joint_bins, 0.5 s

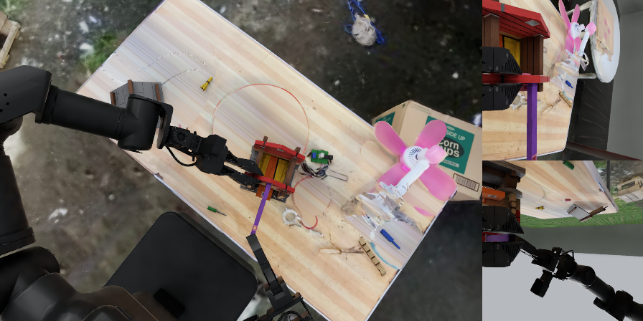R joints 27 -36 -9 -117 60 -56 -4, 304 -79 188, 43 90 0, 0 0 100, 11. L joints -115 53 -142 -115 80 -7 -10, 445 16 183, 29 -82 -50, -94 -33 0, 12. Camera 342 -12 985, 14 11 -98, 62 -78 0

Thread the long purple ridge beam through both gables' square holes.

118 128 134 133 126 130 132 0 128 128 128 128 128 128 128 0
